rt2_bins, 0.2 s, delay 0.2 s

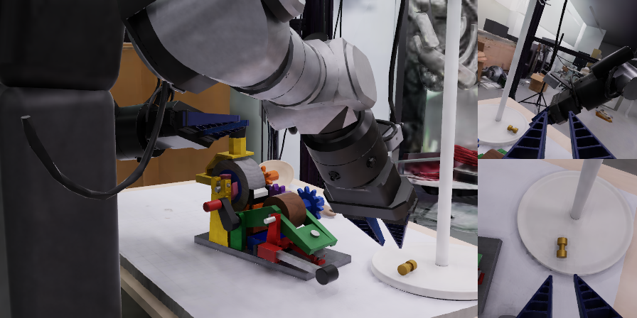R 362 -201 76, 63 25 -74, 43 -90 6, 25. L 227 -7 227, 55 -81 22, -81 -45 37, 25. Camera -261 -909 385, 47 86 -21, 88 -48 0

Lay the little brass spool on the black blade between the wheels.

0 130 130 127 132 127 126 191 128 128 128 128 128 128 191
